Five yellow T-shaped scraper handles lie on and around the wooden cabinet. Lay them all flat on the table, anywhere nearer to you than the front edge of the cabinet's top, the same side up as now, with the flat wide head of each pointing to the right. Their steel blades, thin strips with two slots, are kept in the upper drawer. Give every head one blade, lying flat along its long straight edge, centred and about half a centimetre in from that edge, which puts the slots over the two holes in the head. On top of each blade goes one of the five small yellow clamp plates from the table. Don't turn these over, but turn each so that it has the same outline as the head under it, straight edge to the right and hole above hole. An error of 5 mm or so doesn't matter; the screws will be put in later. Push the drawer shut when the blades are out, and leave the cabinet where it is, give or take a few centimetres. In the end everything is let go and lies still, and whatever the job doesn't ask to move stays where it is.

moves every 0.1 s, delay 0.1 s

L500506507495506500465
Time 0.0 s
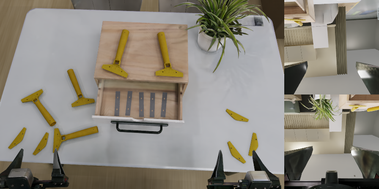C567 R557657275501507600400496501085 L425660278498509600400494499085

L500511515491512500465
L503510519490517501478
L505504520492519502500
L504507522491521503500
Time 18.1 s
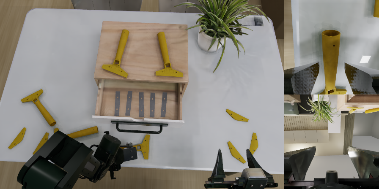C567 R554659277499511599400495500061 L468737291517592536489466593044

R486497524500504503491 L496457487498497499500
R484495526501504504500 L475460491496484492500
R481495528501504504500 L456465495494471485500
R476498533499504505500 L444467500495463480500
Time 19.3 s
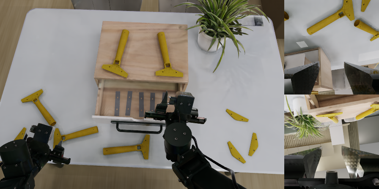C567 R517664322504528596402480510043 L420696291511574567403493523044

R460517548491503505500 L475479505509482493500
R460517548491503505500 L486487504505490496500
R460519548491503505500 L494493503503496499500
R463519546491502504500 L499497502
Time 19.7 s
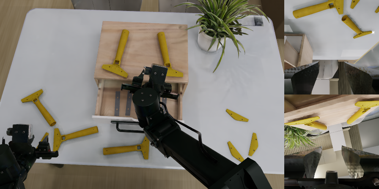C567 R499667342504536593405474514043 L412690291503568574400501503044

R464519544491502504500 L499497502
R467519539492501504500 L499497502
R469520534492501503500 L499497502
R476519526493501502500 L499497501
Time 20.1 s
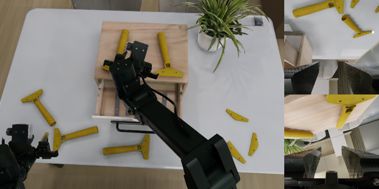C567 R486670360503543590407468518043 L412690292502567574400501503044

R481517519494501501500 L500498501
R485516517495500501500
R485516517495500501500
R491516509495500500500
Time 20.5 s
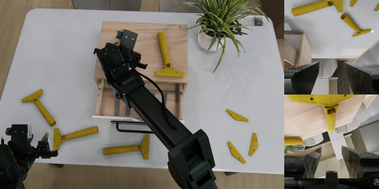C567 R478671369502546589409465520043 L411689292502566575400500502044

R499517500495500498500
R501513498497500498500
R500510500
R500510500
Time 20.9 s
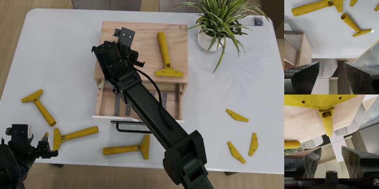C567 R476673370502548587408466521043 L412689292502566575400500503044

R501510500
R501509499
R501505500
R500503500
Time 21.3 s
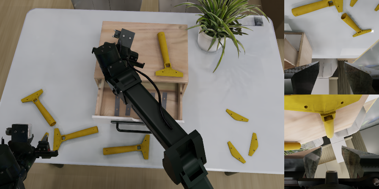C567 R476675370502549587408467521043 L412689292502566575400500503044

hold
hold
hold
R498510501
R495520502
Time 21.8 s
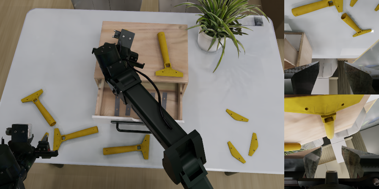C567 R476675370502549587408467521043 L412689292502566575400500503044

R494527502
R493526501
R494515502
R496509502
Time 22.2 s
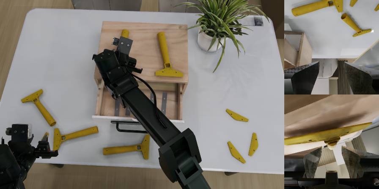C567 R474686370502551586408468521043 L412689292502566575400500503044

R498502501501501500469
R500499501501501500469
R500498500500501500482
R501498500500501500490
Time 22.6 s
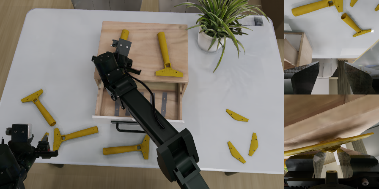C567 R473688371502550586408467521023 L412689292502566575400500503044

R501498500500501500490
R501498500501501500490
R501494500
R500490500
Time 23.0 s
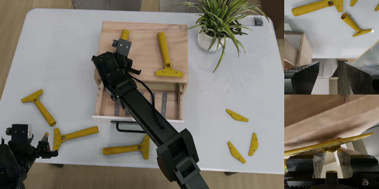C567 R473688371502550586408467522023 L412689292502566575400500503044

R500483500
R500477501
R501482500
R501491500
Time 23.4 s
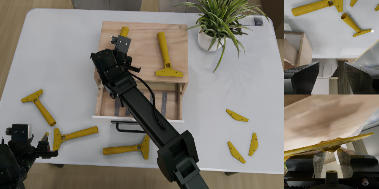C567 R473683371502550587408467521023 L412689292502566575400500503044

hold
hold
hold
hold
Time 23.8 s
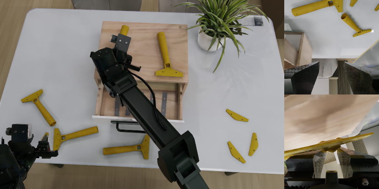C567 R473682371503550587408467522023 L412689292502566575400500503044

R501489497500499500490
R502479495500497499490
R503473487501492499490
R503474481502487500490
R504477475503482500490
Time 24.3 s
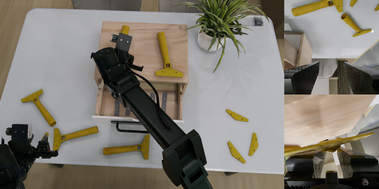C567 R475677366499552586406470517023 L412689292502566575400500503044

R505478471504478499490
R510476464504474498490
R511474458505471498490
R513473449506465499490
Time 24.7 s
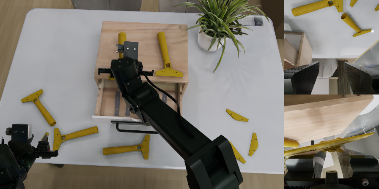C567 R479671352477552583404472491023 L412689292502566575400500503044

R515474443506461499490
R519478439507458498490
R521482437507457498490
R524492436506456499490
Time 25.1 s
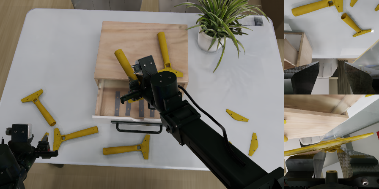C567 R489664331444549567418475449023 L412689292502566575400500503044

R527499434505456499490
R530512437504457499490
R531519439503459500490
R532527447502464500490
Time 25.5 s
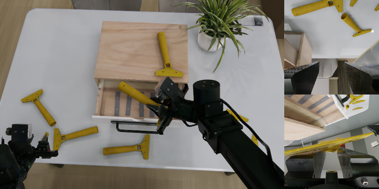C567 R502666310419549533452479415023 L412689292502566575400500503044

R531530454501468501490
R531536463501472502490
R532541467500475503490
R532547475500480502490
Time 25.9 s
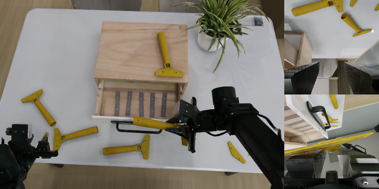C567 R515681296414552502485478404023 L412689292502566575400500503044

R531549481500483502490
R530554488500487501490
R529556491498490500490
R521552494498493501490
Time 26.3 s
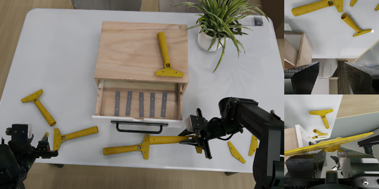C567 R528704291417553484503476403023 L412689292502566575400500503044

R514547496499495501490
R506537496499497502490
R503531498
R501527498
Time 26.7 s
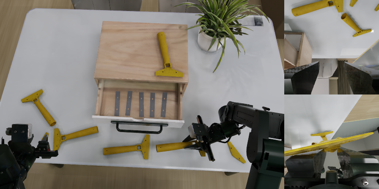C567 R534723290419554478510476404023 L412689292502566575400500503044

R501528498
R500526498
R499524498
R498516498
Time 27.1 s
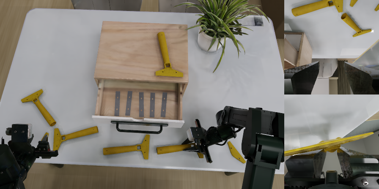C567 R535735291419554478510476403023 L412689292502566575400500503044

R498510498
R498502498498501502490
R498498497
R499497497
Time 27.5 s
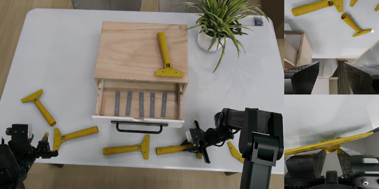C567 R535739291418554478510476403023 L412689292502566575400500503044

R499497497
R499497497
R498497496
R498497497
R499497498
R499498499
